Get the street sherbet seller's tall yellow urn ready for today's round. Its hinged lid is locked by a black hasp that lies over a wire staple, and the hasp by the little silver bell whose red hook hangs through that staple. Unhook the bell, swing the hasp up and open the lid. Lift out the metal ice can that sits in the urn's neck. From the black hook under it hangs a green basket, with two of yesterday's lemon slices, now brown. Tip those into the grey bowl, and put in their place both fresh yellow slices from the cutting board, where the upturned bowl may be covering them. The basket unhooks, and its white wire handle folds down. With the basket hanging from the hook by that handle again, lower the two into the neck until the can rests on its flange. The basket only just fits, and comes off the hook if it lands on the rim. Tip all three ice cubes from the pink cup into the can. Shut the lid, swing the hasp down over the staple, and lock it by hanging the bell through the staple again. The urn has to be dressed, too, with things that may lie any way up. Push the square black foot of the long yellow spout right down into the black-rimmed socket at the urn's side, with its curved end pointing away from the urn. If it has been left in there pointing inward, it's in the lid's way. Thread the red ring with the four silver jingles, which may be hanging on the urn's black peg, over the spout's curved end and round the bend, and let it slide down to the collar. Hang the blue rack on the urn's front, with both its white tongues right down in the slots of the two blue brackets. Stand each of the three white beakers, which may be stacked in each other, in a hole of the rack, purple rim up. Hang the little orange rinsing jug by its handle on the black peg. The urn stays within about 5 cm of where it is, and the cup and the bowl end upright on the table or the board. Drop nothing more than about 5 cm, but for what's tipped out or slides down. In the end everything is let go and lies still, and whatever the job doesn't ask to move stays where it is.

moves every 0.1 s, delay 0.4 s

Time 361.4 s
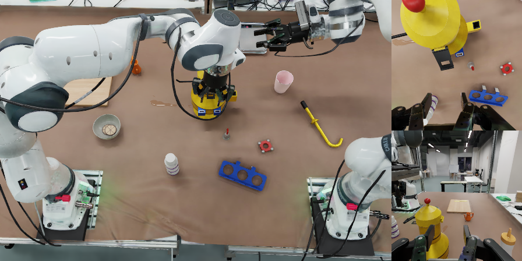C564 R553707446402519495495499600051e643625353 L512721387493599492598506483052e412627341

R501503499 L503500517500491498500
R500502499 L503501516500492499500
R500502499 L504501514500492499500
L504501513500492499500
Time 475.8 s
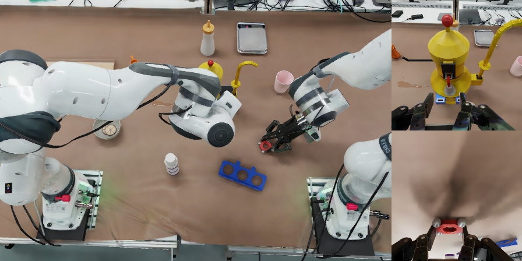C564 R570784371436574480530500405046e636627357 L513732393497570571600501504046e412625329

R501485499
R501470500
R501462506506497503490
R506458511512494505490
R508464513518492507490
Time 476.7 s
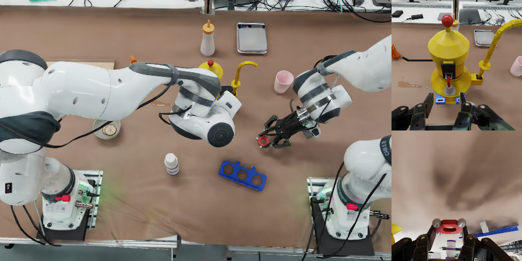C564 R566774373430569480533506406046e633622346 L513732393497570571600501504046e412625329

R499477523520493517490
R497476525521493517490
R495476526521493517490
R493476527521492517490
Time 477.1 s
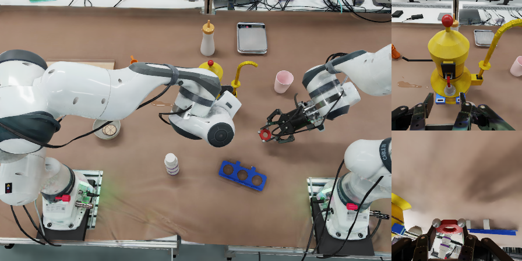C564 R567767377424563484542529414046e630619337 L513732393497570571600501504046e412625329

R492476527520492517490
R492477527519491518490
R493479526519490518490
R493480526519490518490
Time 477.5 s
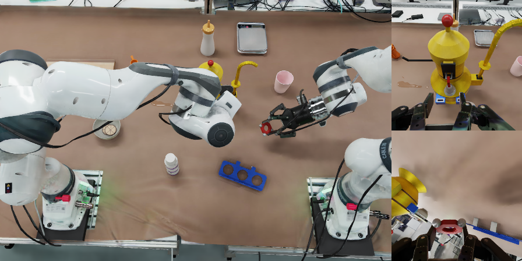C564 R567761382416553489543553427046e632619338 L513732393497570571600501504046e412625329

R493481526518490519490
R493482525518490519490
R493482525518490519490
R493482525518490519490
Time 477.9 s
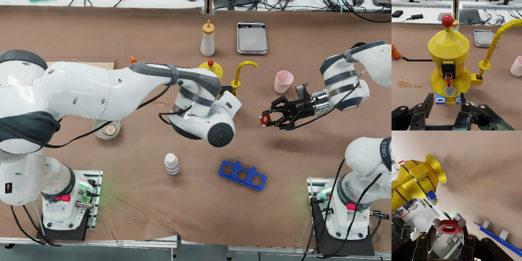C564 R565753388410541490540573445046e636620340 L513732393497570571600501504046e412625329

R494482525518489519490
R494482525518489519490
R494482526518490519490
R494483526518490519490e520523536
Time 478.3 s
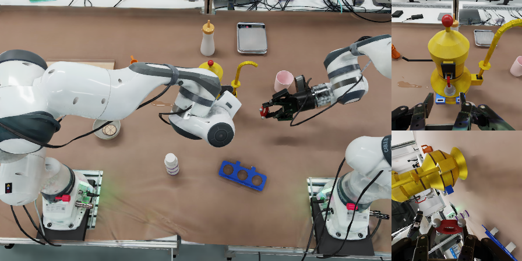C564 R564747393405528486531588465046e642622348 L513732393497570571600501504046e412625329

R494483525518490519490e518524535
R494484524519489518490
R492486523519489517490
R490486523519489517490
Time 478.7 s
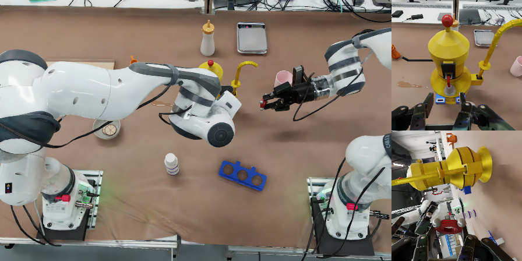C564 R563740398403515480518597486046e649627355 L513732393497570571600501504046e412625329

R490486523519488517490
R490487523519488517490
R490487523518488518490
R490487523518489518490
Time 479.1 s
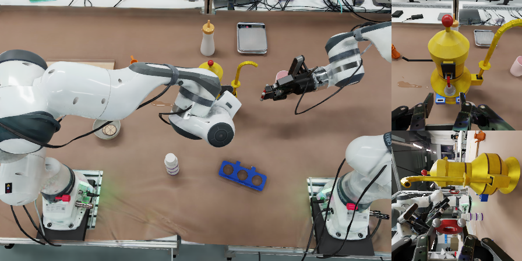C564 R563733404404503472501600507046e653632362 L513732393497570571600501504046e412625329

R489487523518489518490
R489487523519489518490
R489487523519488518490
R488487524519488518490
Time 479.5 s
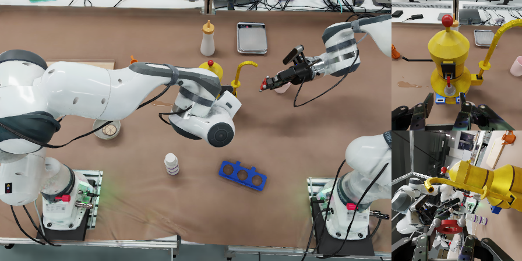C564 R562727409408495461484595526046e657637368 L513732393497570571600501504046e412625329

R488487524519488518490
R489493519513492513490
R490499513508495508490
R492504508503497504490
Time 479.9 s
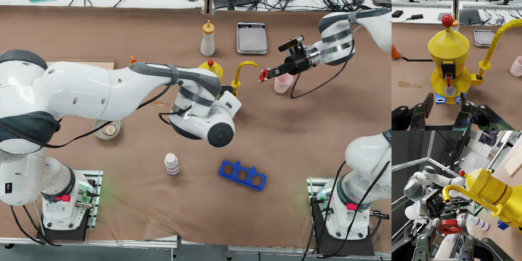C564 R561721415415489449465584541046e658644375 L513732393497570571600501504046e412625329

R493505503502498502490
R493505502
R493505502
R492505502
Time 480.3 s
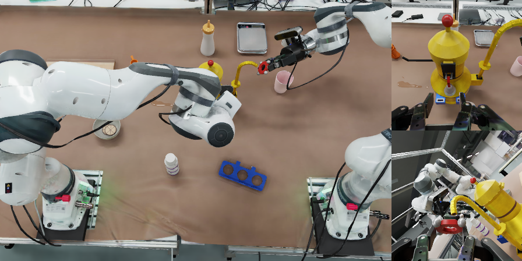C564 R560717419420487441453574548046e659650380 L513732393497570571600501504046e412625329

R492505502
R493504502
R494504502
R495504502
R495504502
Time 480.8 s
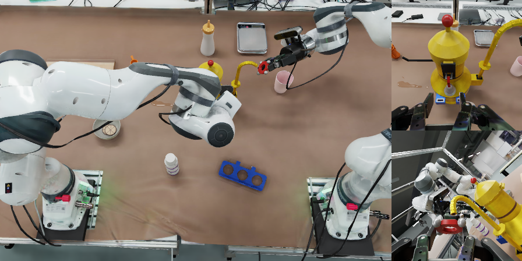C564 R560718419421487441452573548046e659651380 L513732393497570571600501504046e412625329

R495504502
R495504502
R496503502
R498503502
R499502501
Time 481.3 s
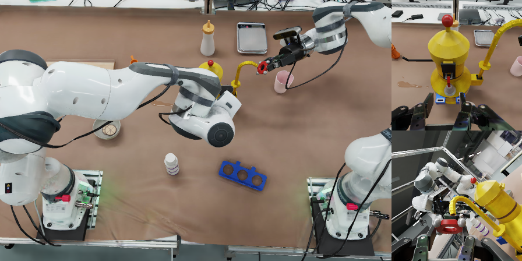C564 R560718419421487440451573548046e658651381 L513732393497570571600501504046e412625329

hold
hold
hold
hold
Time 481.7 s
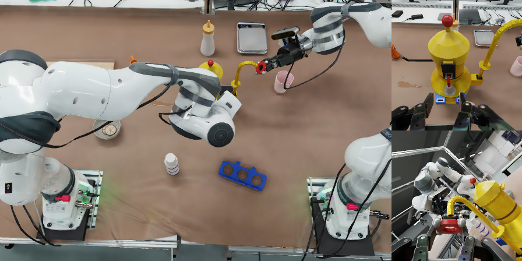C564 R559719420422486440450572548046e658652382 L513732393497570571600501504046e412625329

R497498501500501500490
R495495501
R492493501500501502490
R490490502
R491492502
R493493503
R495495503499502501490
R496496504499503501490
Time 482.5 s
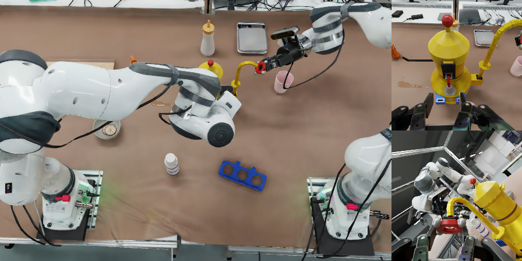C564 R558718420422486439449572548046e658653382 L513732393497570571600501504046e412625329

R496496504498503501490
R496495503498503501490
R496495503498503501490
R496495503498502501490
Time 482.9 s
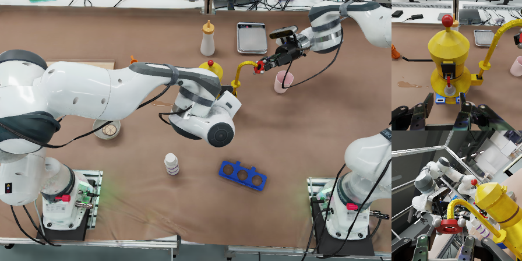C564 R557717420422486439449571548046e658652382 L513732393497570571600501504046e412625329

R496495503498502501490
R496495503498502501490
R496495503498502501490
R496495503498502501490
R497495503498502501490
R498497502
R499498501
hold
R496497500499501499490
R494495499499501498490
R491493499500501496490
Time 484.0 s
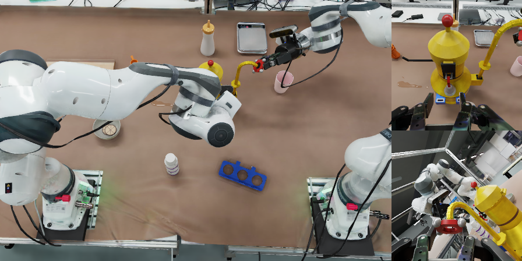C564 R556716420422485440449571549046e657652382 L513732393497570571600501504046e412625329

R490492498500500495490
R490491497500500489490
R490490497501500484490
R491489497502500478490
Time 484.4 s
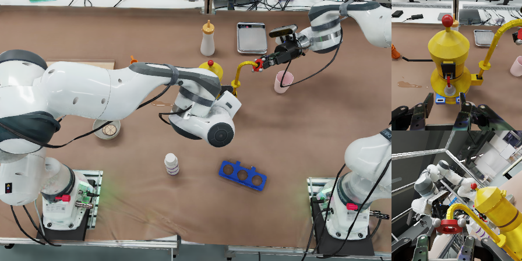C564 R555716421421484440449571549046e657652382 L513732393497570571600501504046e412625329

R491489496503500473490
R493491494504500470490
R495494492505500469490
R498498490505500468490
